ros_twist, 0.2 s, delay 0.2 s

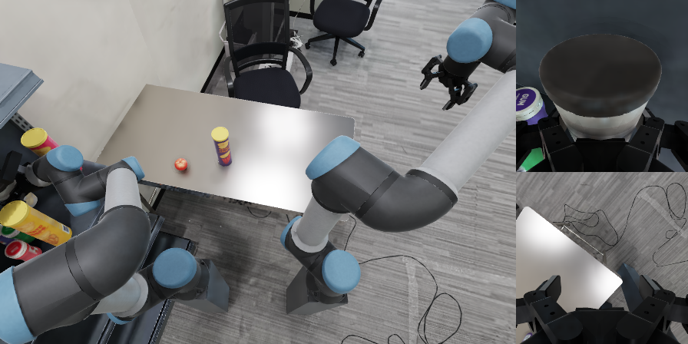R 452 -512 514, 0 0 -100, -88 -47 0, 85. L 194 771 339, -15 86 -49, 99 17 -1, 68. Camera -160 -2 1124, 49 1 -87, 2 -100 0

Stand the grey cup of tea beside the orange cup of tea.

right_twist: {linear: {x: 0.000, y: 0.000, z: 0.000}, angular: {x: 0.00, y: 0.00, z: 0.00}}
right_gripper: {position: 0.085}
left_twist: {linear: {x: 0.000, y: 0.000, z: 0.000}, angular: {x: 0.00, y: 0.00, z: 0.00}}
left_gripper: {position: 0.028}
